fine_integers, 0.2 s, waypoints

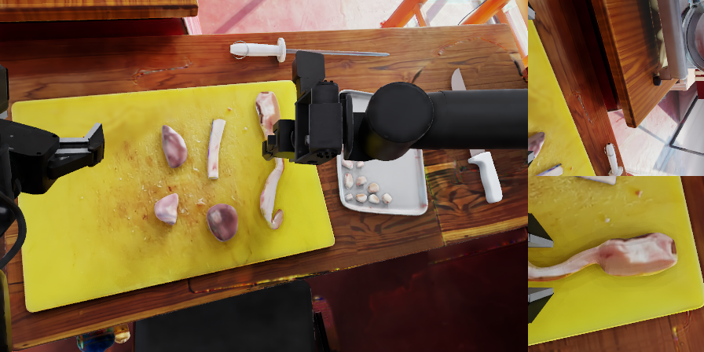R 363 -21 65, 10 0 -99, -5 -100 -1, 39. L 356 323 218, 78 -23 -58, -27 -96 2, 107. Camera 142 185 705, 26 -25 -93, -6 -97 24
36281,-2125,6487,-31328,743,-1613,3943,35647,32275,21806,26575,-3476,13577,10660

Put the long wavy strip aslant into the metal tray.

36076,-2237,4061,-31362,654,-1527,3986,35647,32275,21806,26575,-3476,13577,10660
